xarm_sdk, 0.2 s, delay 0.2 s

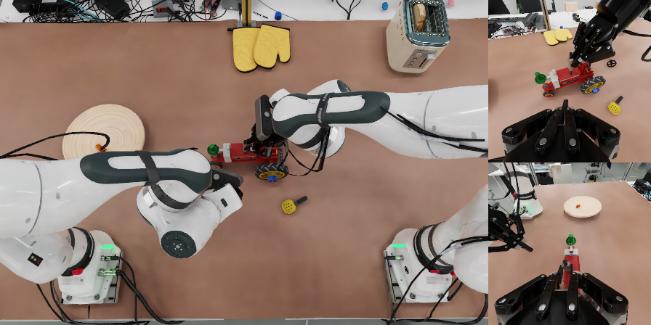R 301 10 185, -2 64 -77, 100 3 0, 20. L 186 72 174, 61 -23 -76, -34 -94 1, 0. Camera -84 15 1045, 36 1 -93, -1 -100 -1
right.set_servo_cartesian([300.9, 9.5, 184.7, 179.8, -39.9, 91.9])
right.set_gripper_position(187)
left.set_servo_cartesian([186.4, 71.8, 174.5, 179.0, -40.4, -19.0])
left.set_gripper_position(2)

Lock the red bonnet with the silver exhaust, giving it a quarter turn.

right.set_servo_cartesian([301.2, 11.2, 182.8, 179.7, -40.2, 92.1])
right.set_gripper_position(0)
left.set_gripper_position(0)
